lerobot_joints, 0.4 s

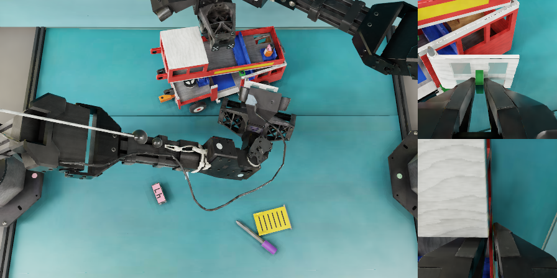R joints -32 41 -38 7 84 -49, 283 14 128, -6 11 -99, 97 25 -3, 3. L joints 0 48 -16 73 64 -115, 176 -97 63, 86 -23 -45, -26 -97 0, 6. Camera -149 8 809, 29 1 -96, 0 -100 -1
{"right_j1.pos": -32.5, "right_j2.pos": 41.5, "right_j3.pos": -38.4, "right_j4.pos": 7.0, "right_j5.pos": 83.7, "right_j6.pos": -48.6, "right_grip.pos": 5, "left_j1.pos": 0.0, "left_j2.pos": 48.2, "left_j3.pos": -15.7, "left_j4.pos": 73.2, "left_j5.pos": 63.7, "left_j6.pos": -114.5, "left_grip.pos": 10}

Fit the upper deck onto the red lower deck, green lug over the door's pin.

{"right_j1.pos": -32.3, "right_j2.pos": 38.8, "right_j3.pos": -35.1, "right_j4.pos": 7.0, "right_j5.pos": 82.7, "right_j6.pos": -51.5, "right_grip.pos": 0, "left_j1.pos": 0.0, "left_j2.pos": 48.2, "left_j3.pos": -15.7, "left_j4.pos": 73.2, "left_j5.pos": 63.7, "left_j6.pos": -114.5, "left_grip.pos": 0}
